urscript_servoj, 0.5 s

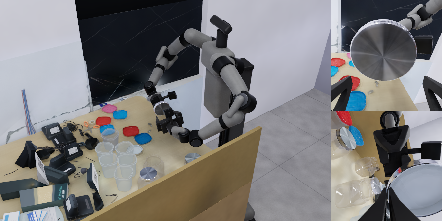R joints -27 46 -57 -107 -38 -43 2, 332 68 254, 0 100 -6, 36 6 93, 3. L joints -27 76 -60 -106 66 -31 -68, 338 114 266, -1 -100 4, -98 2 20, 89. Camera 846 1494 1302, -29 -77 -56, -94 35 0
servoj([-0.4712, 0.8112, -0.9935, -1.8681, -0.6553, -0.7461, 0.0278]) # right
rq_move(246) # right
servoj([-0.4779, 1.3190, -1.0527, -1.8580, 1.1470, -0.5488, -1.1797]) # left
rq_move(2) # left

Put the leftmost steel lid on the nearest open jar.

servoj([-0.4313, 0.7996, -0.9471, -1.8693, -0.6543, -0.7680, 0.0010]) # right
rq_move(255) # right
servoj([-0.4882, 1.3230, -1.0542, -1.8638, 1.1493, -0.5417, -1.1685]) # left
rq_move(0) # left
